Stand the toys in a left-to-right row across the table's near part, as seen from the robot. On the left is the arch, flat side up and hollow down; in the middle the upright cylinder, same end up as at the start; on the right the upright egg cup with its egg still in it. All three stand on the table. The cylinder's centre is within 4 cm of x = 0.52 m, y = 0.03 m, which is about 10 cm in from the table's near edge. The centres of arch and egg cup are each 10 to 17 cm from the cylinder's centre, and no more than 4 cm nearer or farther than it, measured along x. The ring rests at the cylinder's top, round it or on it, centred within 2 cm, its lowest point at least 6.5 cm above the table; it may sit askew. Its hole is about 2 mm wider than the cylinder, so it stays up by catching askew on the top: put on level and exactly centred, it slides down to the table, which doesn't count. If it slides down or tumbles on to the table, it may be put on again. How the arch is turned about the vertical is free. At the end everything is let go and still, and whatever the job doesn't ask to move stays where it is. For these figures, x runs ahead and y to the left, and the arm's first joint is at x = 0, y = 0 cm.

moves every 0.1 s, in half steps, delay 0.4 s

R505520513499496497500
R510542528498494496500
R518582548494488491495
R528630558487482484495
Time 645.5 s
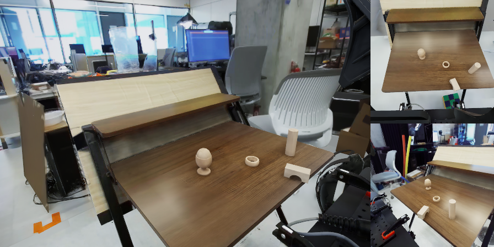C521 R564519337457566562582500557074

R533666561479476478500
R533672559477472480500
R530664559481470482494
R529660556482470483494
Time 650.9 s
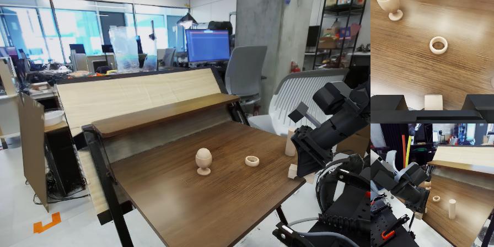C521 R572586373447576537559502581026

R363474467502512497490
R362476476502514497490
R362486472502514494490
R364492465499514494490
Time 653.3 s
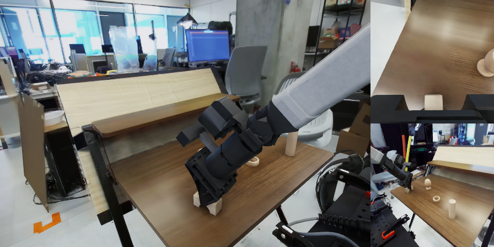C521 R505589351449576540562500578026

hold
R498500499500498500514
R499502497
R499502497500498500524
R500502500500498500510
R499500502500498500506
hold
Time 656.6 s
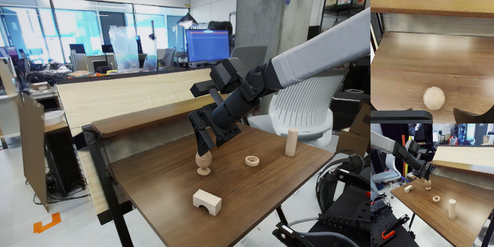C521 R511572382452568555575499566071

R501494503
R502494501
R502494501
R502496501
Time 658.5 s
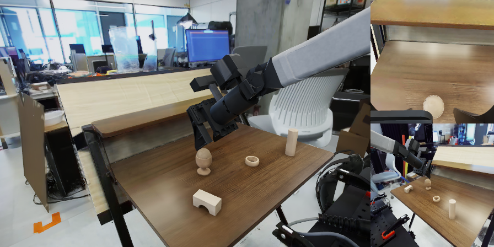C521 R508568386448562559575500566071

R506584495493500493500
R506564495495500494500
R507556493495500494500
R511560491493500493500
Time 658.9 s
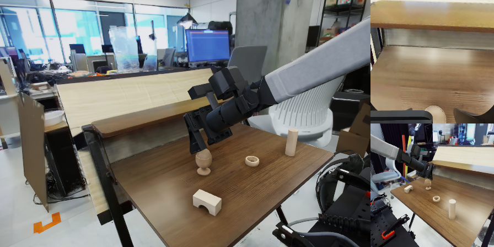C521 R505575389446557562575500566071

R511560491491500492500
R511560491491500492500
R510560490491500492500
R508554491493500493500
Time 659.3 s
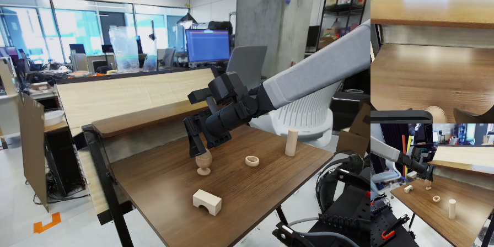C521 R505577389446557562575500566071

R507538493495500494500
R503516495
hold
hold
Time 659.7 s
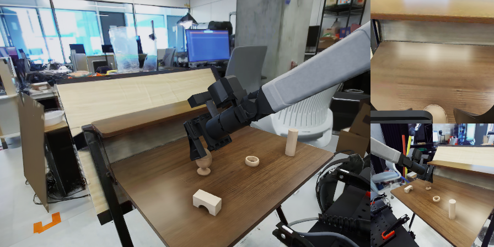C521 R506580389447559561575500566071

hold
R500498500500500500465
R500498500500500500465
R500498500500500500480
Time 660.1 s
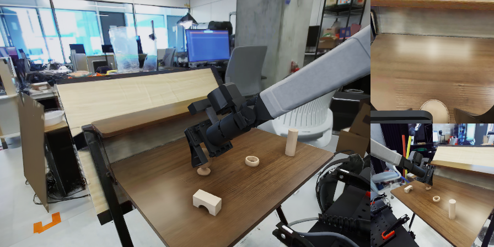C521 R506584388448561560575500566071

hold
hold
R500498500502502501495
R505472496503502502505
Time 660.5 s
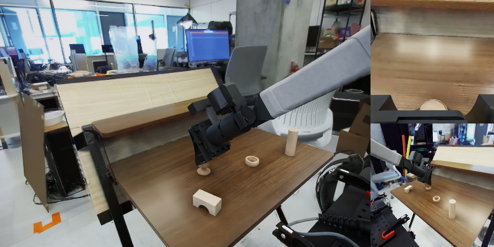C521 R506584388448561560575500566042

R508446491
R536410483504504505500
R557372481507508507500
R593370498510516510500
R620382516512524511500
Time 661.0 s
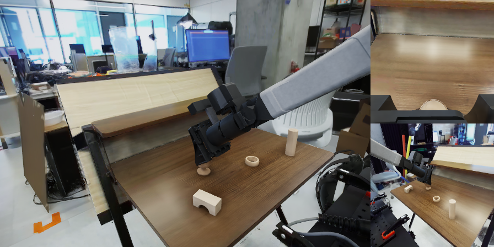C521 R507584388448561559575499566042

R641420523509528508500
R653458520503532502500
R651478513502532501500
R647478511502530501500
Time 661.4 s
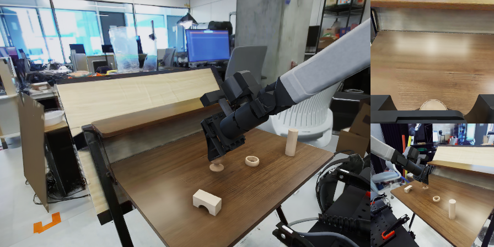C521 R518576383451563560577499564042

R641474514505530503500
R639472517507530504500
R599498514508522506500
R561528510511514505500
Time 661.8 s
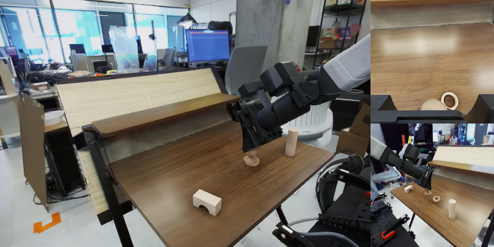C521 R544575385462565566586499551042

R519538504509504504500
R503550495503500502500
R502544489
R503528488
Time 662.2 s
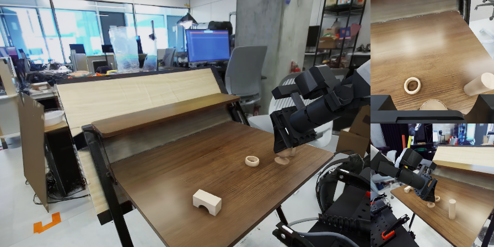C521 R565577388472564572593499537042

R501506496
hold
hold
hold
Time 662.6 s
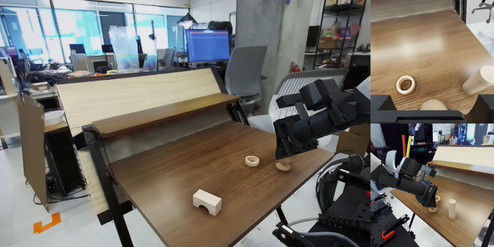C521 R567584388473562574593499536042

hold
hold
hold
hold
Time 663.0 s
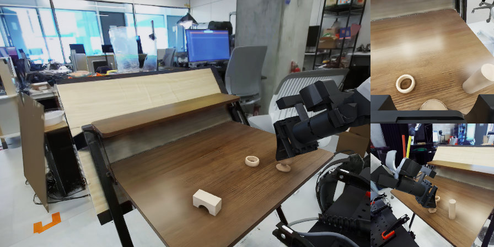C521 R567584388472561574593499536042

hold
hold
R500498500502500501514
R500500500
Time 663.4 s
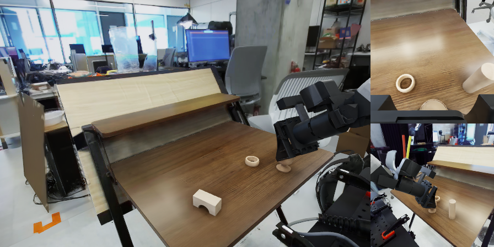C521 R567584388472561574593499536042

R501500498500500500522
R501502498498500499509
R501500498498500499506
hold
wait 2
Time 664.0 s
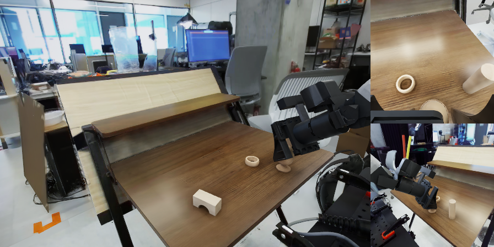C521 R567584388472560575593499536066

hold
R503470492502500501500
R507444483503500502500
R515394471508502503500
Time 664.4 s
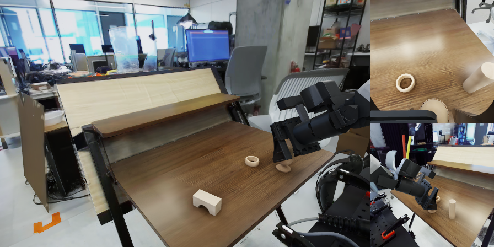C521 R567584387472561574593499536067

R519348472513502506500
R540352523503510502495
R561382570489518498495
R569438619480522494494
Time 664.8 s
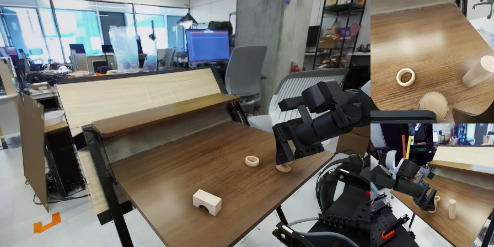C521 R568583384473564572593499536067

R561480641477522494500
R538526608482514495500
R519548571489508498500
R502532536
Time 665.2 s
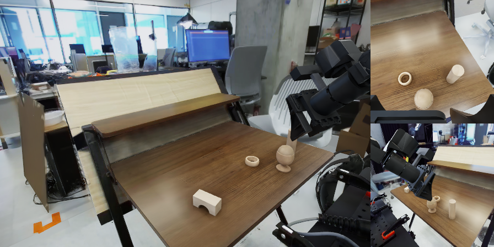C521 R576563386480570569596499529060

R496510524
R498496518
R498494518
R498498513
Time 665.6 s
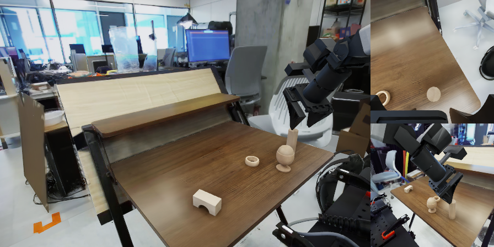C521 R583566401487578562598499522058

R498498513
R498500511
R500504507
R501504503
